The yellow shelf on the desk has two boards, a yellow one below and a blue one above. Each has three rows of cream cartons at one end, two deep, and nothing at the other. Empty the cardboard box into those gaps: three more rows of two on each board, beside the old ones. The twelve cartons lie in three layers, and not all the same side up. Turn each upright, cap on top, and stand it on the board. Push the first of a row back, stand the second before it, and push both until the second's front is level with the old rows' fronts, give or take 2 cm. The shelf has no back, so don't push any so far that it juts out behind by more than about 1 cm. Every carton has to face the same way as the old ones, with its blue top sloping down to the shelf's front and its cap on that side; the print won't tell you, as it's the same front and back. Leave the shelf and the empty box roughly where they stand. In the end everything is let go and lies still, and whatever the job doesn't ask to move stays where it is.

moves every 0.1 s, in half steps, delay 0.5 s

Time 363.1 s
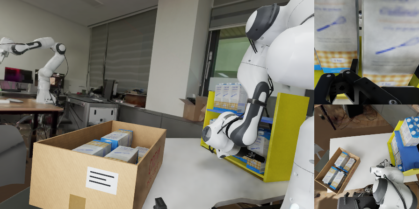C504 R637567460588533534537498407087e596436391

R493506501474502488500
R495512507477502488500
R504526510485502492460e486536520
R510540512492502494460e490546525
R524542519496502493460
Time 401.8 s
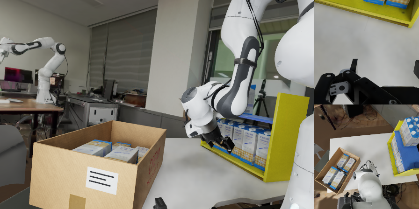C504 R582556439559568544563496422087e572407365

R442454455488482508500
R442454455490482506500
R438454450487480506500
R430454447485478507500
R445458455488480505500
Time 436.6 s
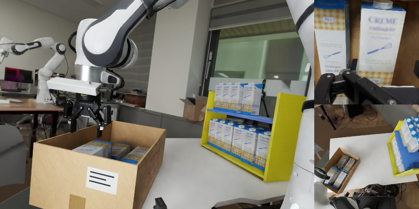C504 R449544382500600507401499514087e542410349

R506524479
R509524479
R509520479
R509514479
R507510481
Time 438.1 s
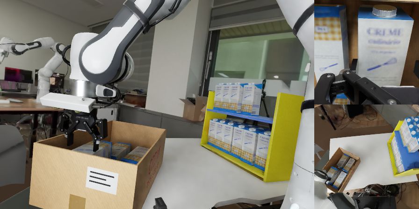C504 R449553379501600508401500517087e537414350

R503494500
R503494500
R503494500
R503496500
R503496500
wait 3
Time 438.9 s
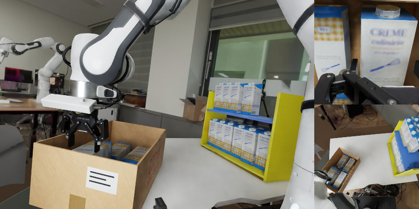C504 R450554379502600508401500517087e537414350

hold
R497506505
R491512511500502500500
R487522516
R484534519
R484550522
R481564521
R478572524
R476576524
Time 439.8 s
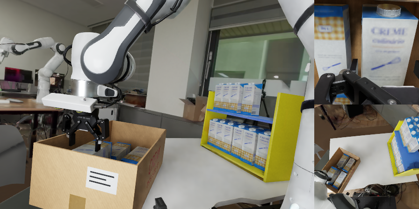C504 R450553380502600509402500517087e537414350

R473570521
R473564518
R472548514
R471534509
R471524506501500504460
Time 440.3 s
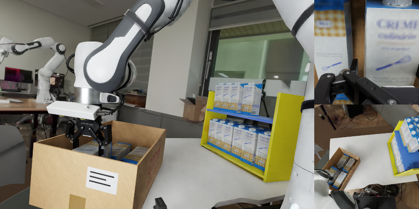C504 R452559383503600508402502518087e535417352

R473518505501500504460
R476518505501500504460
R484520503501502502460
R484522503501502502460
R484522503500502503460
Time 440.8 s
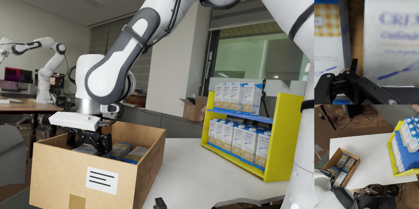C504 R452566385503600508402502518086e532421355

R484522503500502503460
R484522503498502501460
R484522503
R484522503
R484524503
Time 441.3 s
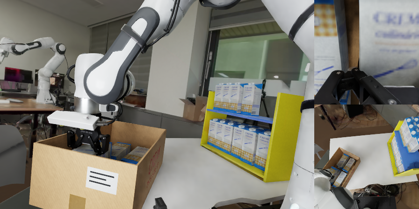C504 R451565385502600508402501518070e532421355

R484524503
R492492499
R499460496
R499426496
R500392494
R499360496
R499338496
R507330499500494503490
R515332503497492503490
R539344514493486504490
R558354527485480505490
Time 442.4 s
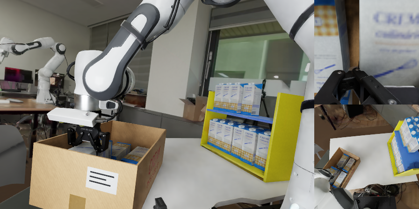C504 R451562385503600508402501519069e533419354

R574384539481474506490
R582406546480470504490
R580426544480468504490
R575438541477466504490
R570440538477466504490
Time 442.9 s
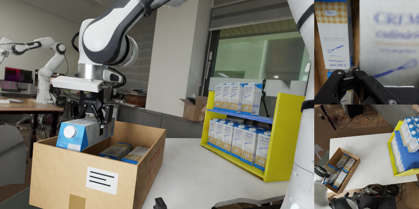C504 R452539387502600506401501516069e543409348

R563440536478468506490
R561438540478468506490
R561434543477468504490
R558432545477468504490
R556432549476468502490
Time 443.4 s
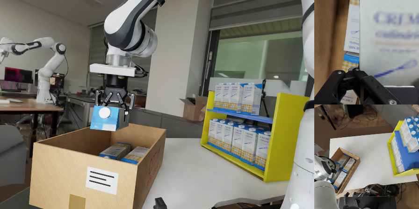C504 R468530397503600493400503499069e553403347

R554434554476468502490
R550438552476470502490
R547444554474470501490
R550448557473468499490
R548450559475468498490
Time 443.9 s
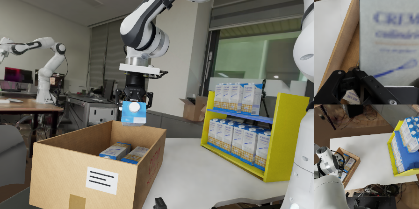C504 R483527405508598480402504480069e557403349

R553452565476468497490
R556452568478468496490
R556452565479468494490
R558450567478468493490
R559448565477468491490
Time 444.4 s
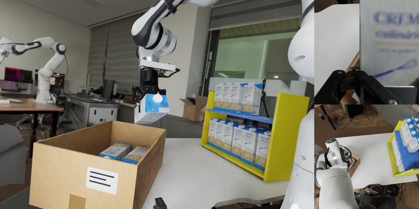C504 R498521413516593468408502462069e559404354

R558450564478468490490
R560450567478468490490
R563450567480468489490
R562450565480470489490
R565450566480468489490
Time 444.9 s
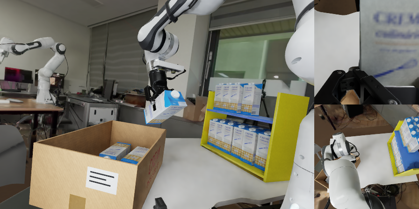C504 R512518423528587460416502445069e559409362

R566450564478468487490
R565450563481470487490
R565450563481470484490
R568448563481470484490
R566448562481470484490
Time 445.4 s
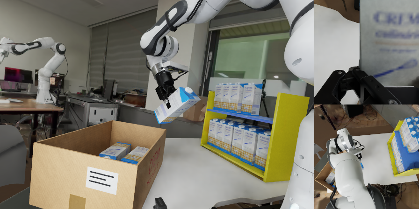C504 R525515433543580458428502430069e557415370

R569448562483470483490
R571448560483468480490
R568448557485470479490
R568446557485470479490
R569444559486470478490
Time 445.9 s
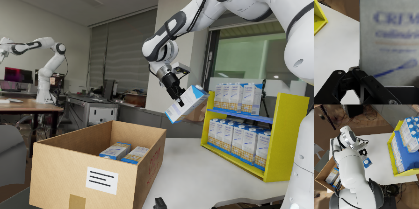C504 R540511443559570460443501418069e555421376

R568444557486470478490
R570442556488470476490
R571444558490468477490
R568446557490468477490
R571448558493466477490
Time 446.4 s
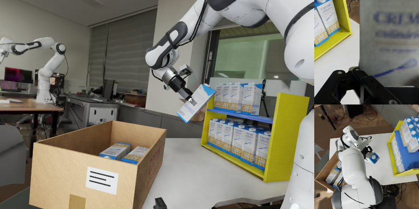C504 R554508454573560468460501408069e555425379

R575450559492466475490
R574448555493466477490
R577446555495466476490
R578442554495466476490
R576438551495466476490
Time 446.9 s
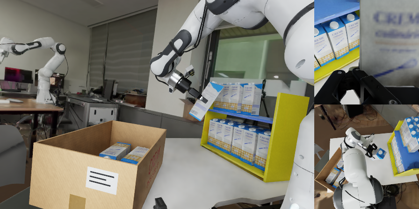C504 R568504464586547479476500403069e555426380

R577436550496466477490
R579434551498464476490
R577434550499466477490
R579434548499466477490
R577436547499468477490
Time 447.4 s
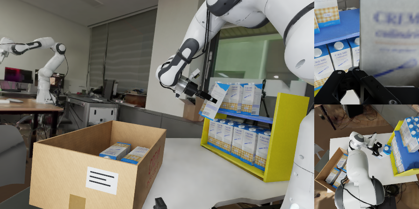C504 R582502476594534495495500400069e556425380

R570438545500468479490
R552442532501476483490
R542444527502480487490
R534444524505482488490
R528444523506482489490
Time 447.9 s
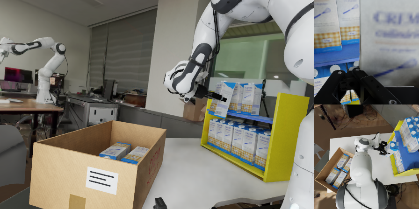C504 R596498486597520514514500401069e559423379

R527446522505484490490
R524448519505486490490
R522448516505488493490
R519448516505490493490
R517448514505490493490
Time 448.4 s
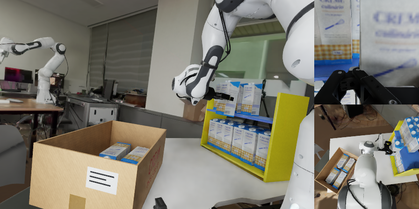C504 R606496492596511526527497404068e562421378

R517448514505490493490
R515448514506492495490
R511450509505494496490
R507450508506494498490
R502452506504496499490
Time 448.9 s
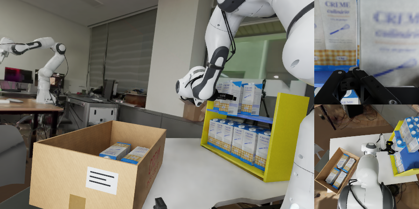C504 R610495495594506533533497406068e564420378

R502452506504496499490
R501452504
R503452503
R503456503
R503470500
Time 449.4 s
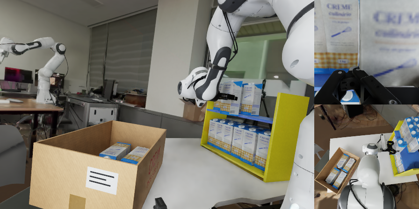C504 R612494496594505535535497406068e564420378

R503486500
hold
R498506501
R498508504
R498504504
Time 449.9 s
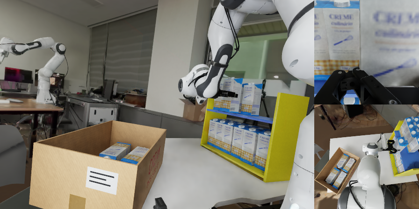C504 R612489497593504536536499407068e565418376

R497502505
R497500505
R497500505
R515502514
R532504522500500497490
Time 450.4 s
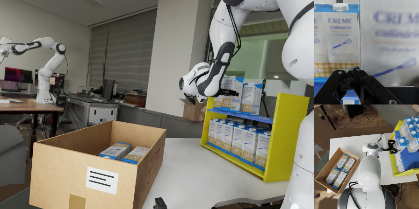C504 R612488496593504537537499407068e566417375

R560506536
R579510545
R583510547
R576510545503502497490
R561514540
R548516538
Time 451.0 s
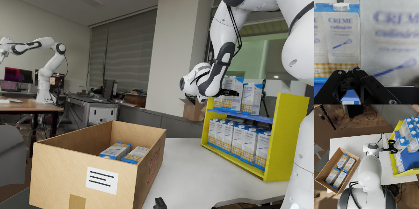C504 R614488497593504537537498407068e566417376

R529526530
R517532525
R509526519
R503526516
R502526514
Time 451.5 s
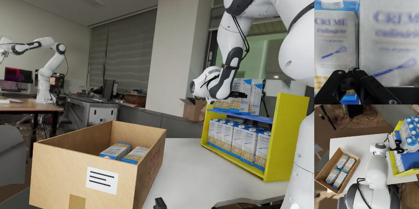C504 R629489503593503537537497407068e570420380

R504532510
R502532509
R502536506
R503540503
R502542499504502502520
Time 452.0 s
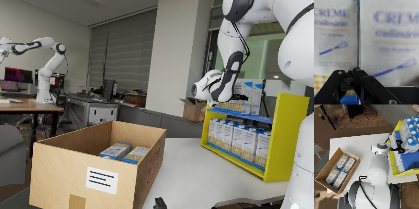C504 R631492505593502537537496407068e571423382

R499544493504502502520
R499544493504502502520
R498546494504502505514
R496550493504502505500
R496550493504502505500
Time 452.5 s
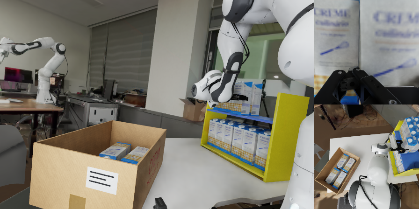C504 R631492505593502537537496407068e571423383

R498552491502502506500
R498552491502502506500
R498548491
R498538491
R499524493
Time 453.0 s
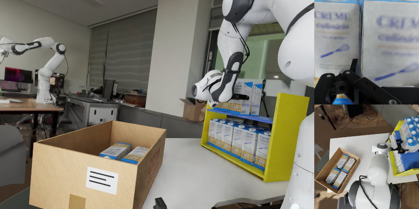C504 R632491506593500537537496407088e571423383

R500508494
hold
R502494499
R500494500
R498496501
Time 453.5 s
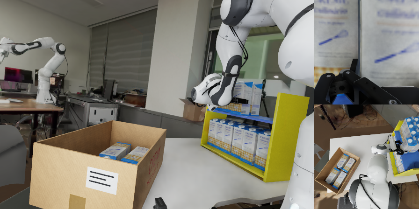C504 R631498505593501537537498407088e570425384

R498496501
hold
hold
hold
hold
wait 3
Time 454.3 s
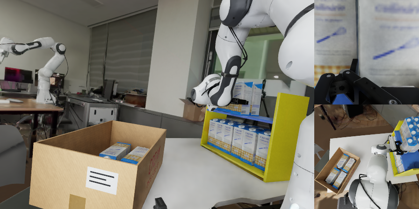C504 R631498504593502536536499407088e570425384

hold
R484508490
R467514483
R441518472
R420518463
R433508463
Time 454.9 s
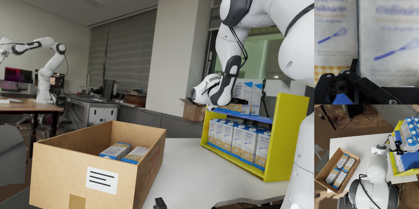C504 R631498505593502537537499407088e569425384

R442502463501502504500
R451500465499504511500
R464496470497504518500
R472492477494504524500
R483504483493502522460
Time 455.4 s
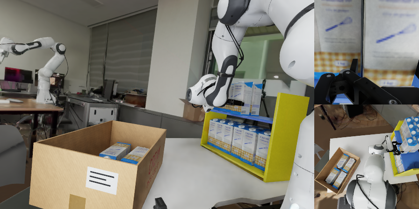C504 R623501503593504538538497407088e567425383

R492516488493500519460
R506530492495500512460
R516540497498500507465
R524536503498502504475
R526532509500502503485
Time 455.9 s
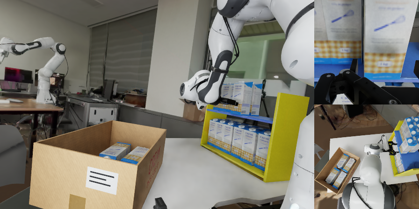C504 R614502499592513536537499407087e565422380

R529524515
R531520521
R534516524
R535512528
R536512530
